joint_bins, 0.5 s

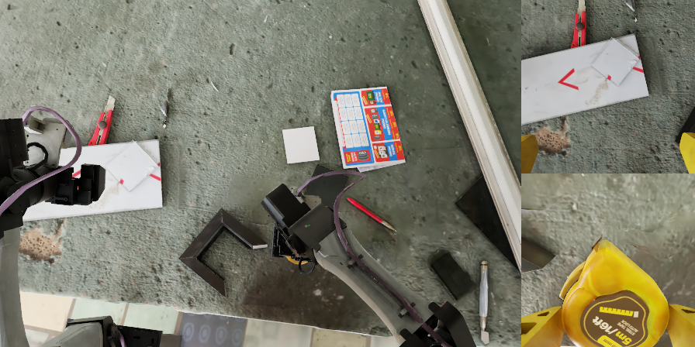R joints 46 103 80 -64 3 44, 241 -68 97, 8 1 -100, 5 -100 -1, 66. L joints 13 77 98 -83 5 11, 278 359 303, 47 2 -88, 2 -100 -1, 94. Camera 59 -7 1053, 33 4 -94, 13 -99 0

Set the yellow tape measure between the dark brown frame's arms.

156 169 183 113 129 132 145 128 128 128 128 128 128 255
